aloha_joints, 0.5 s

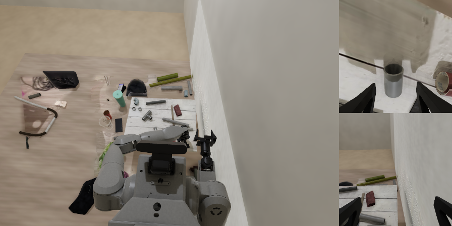R joints 37 -5 -3 143 -7 -22 -2, 401 -241 365, 99 0 -11, -1 -100 -2, 89. L joints 43 15 -83 -81 -48 1 78, 457 -115 31, 6 2 -100, -36 93 0, 49. Camera -31 -33 1440, 46 2 -89, 5 -100 1
[0.755, 0.253, -1.447, -1.417, -0.838, 0.015, 1.364, 0.54, 0.651, -0.084, -0.054, 2.504, -0.129, -0.389, -0.042, 0.99]

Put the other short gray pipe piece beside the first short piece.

[0.744, 0.243, -1.455, -1.397, -0.845, 0.011, 1.348, 0.00, 0.652, -0.086, -0.050, 2.504, -0.128, -0.384, -0.039, 0.99]
